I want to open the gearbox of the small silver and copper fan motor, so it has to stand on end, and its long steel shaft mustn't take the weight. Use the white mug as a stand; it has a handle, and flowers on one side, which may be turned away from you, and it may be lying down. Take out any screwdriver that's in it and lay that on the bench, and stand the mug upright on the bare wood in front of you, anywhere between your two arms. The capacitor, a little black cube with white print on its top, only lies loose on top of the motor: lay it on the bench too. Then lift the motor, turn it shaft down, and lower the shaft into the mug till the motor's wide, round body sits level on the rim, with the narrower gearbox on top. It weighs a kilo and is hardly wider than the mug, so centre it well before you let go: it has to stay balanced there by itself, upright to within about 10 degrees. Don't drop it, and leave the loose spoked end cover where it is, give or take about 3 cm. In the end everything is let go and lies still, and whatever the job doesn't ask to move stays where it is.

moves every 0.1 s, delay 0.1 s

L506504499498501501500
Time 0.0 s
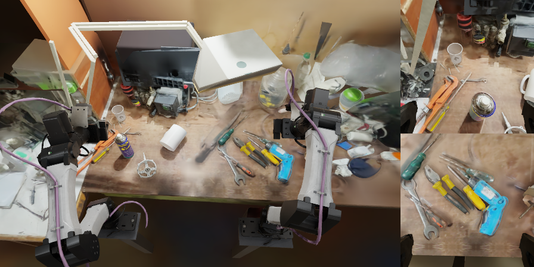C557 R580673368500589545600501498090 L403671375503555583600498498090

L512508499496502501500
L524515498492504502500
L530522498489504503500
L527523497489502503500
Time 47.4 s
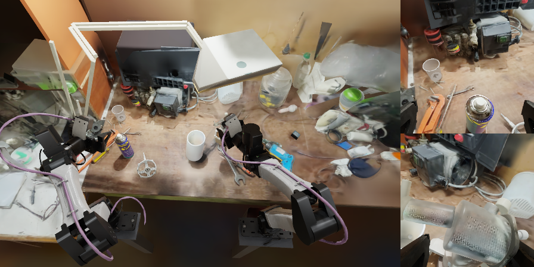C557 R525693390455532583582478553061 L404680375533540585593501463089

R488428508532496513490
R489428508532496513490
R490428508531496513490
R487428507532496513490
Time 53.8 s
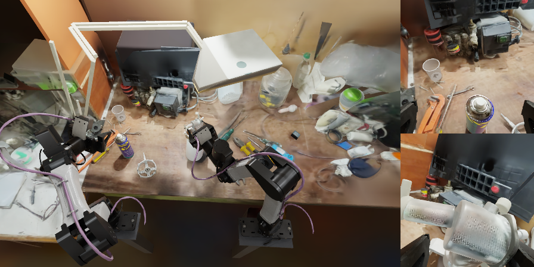C557 R494693390447496585582471550061 L404680375533540585593501464089

R505509496
R505512497499501499490
R506514497
R506512497
R506510496
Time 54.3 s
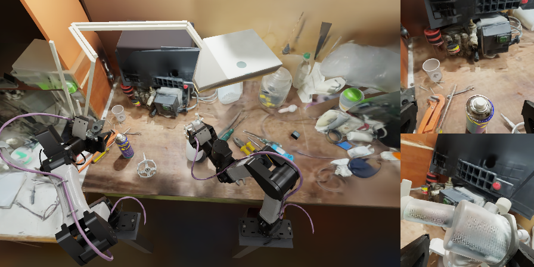C557 R494695390447498585581470550061 L404680375533540585593501464089

R506508495
R506508496
R506508495
R506508495
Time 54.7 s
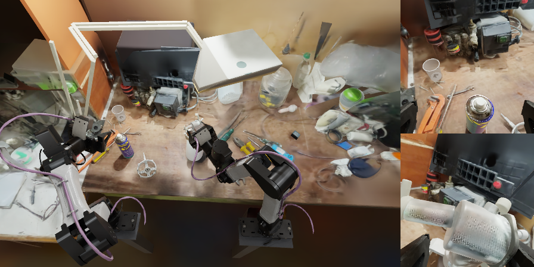C557 R494696390447498585581470550061 L404680375533540585593501464089

R506508495
R506508496
R506507496
R504507497
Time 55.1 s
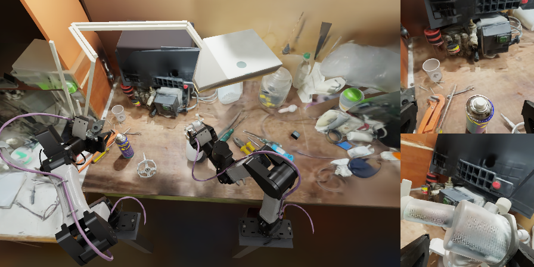C557 R494696389447497585582471550061 L404680375533540585593501464089

R503506498
R501506500
R501506500
R501506500
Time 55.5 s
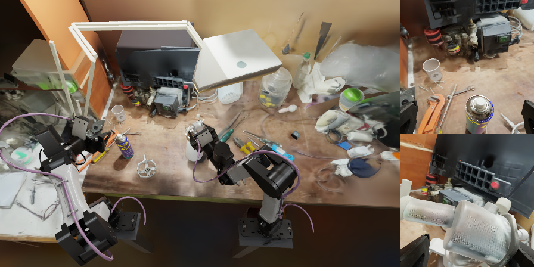C557 R495696389447495585582471549061 L404680375533540585593501464089

R501506500
R500506500
R500506500
R500505501
R500505501
R500505500
R500505500
R500505501
R501505501499500498529
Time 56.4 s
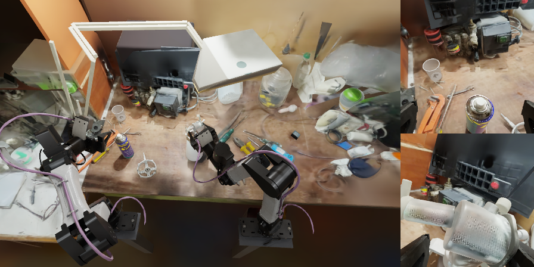C557 R495696389447495585582471549061 L404680375533540585593501464089

R500505501499500498529
R500507500498500498523
R498516501494499496500
R498519501493499495500
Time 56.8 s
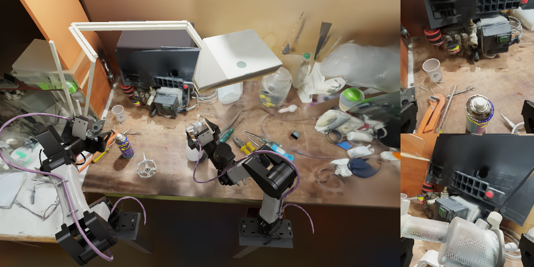C557 R496692389448489585583471547089 L404680375533540585593501464089

R498519501493499495500
R498518501493499495500
R501516496494499496500
R504512492496499497500
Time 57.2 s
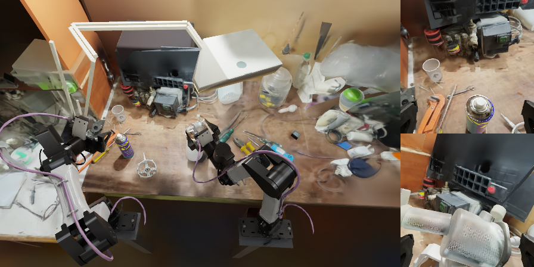C557 R495695389448493585583470548089 L404680375533540585593501464089

R511507481497499499500
R517505472
R514501477
R512495478
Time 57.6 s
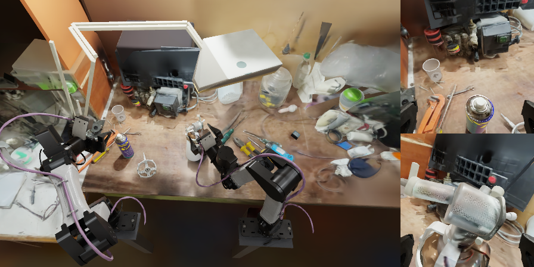C557 R499697384448497585582469549089 L404680375533540585593501464089

R511492480
R512493478
R512495482
R509501486
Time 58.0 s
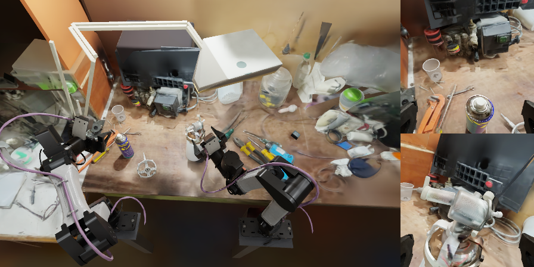C557 R502694379447495585582470549089 L404680375533540585593501464089

R510502485497501498500
R511500482497501498500
R509500485
R506505491497501498500
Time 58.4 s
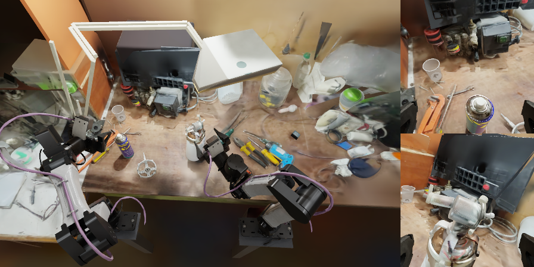C557 R505689374447493585582470548089 L404680375533540585593501464089

R503513497496501497500
R502516498496500497500
R501513498497500498500
R501511498497500498500
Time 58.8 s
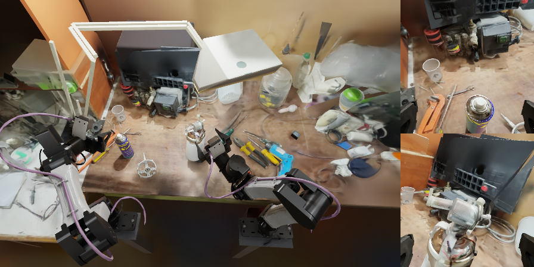C557 R506689373448494585582470548089 L404680375533540585593501464089

R501509498
R500507499
R500504499
hold
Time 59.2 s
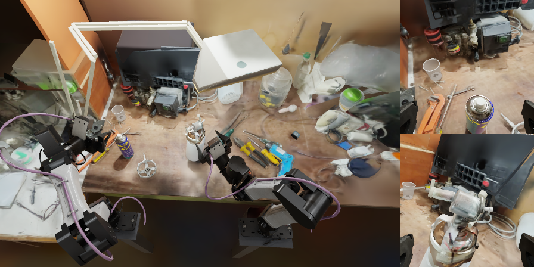C557 R506691372448496585582470549089 L404680375533540585593501464089

hold
hold
hold
hold
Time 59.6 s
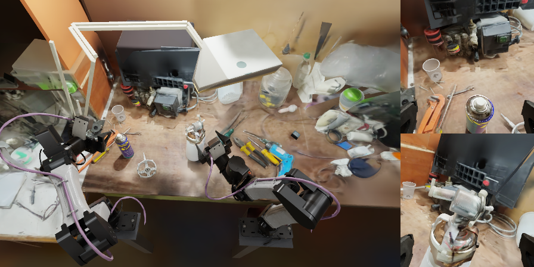C557 R506691372448497585582470549089 L404680375533540585593501464089

hold
hold
hold
hold
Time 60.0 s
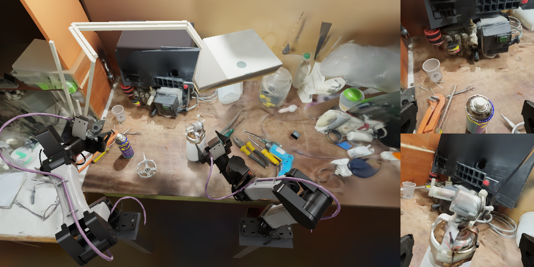C557 R506691372448497585582470549089 L404680375533540585593501464089

hold
hold
hold
hold
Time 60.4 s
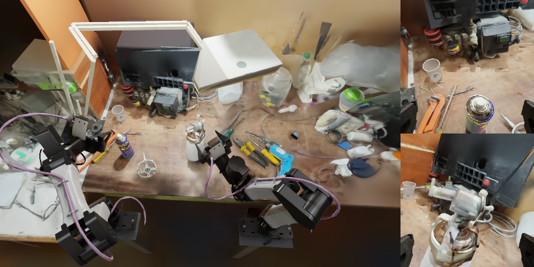C557 R506691372448497585582470549089 L404680375533540585593501464089

done
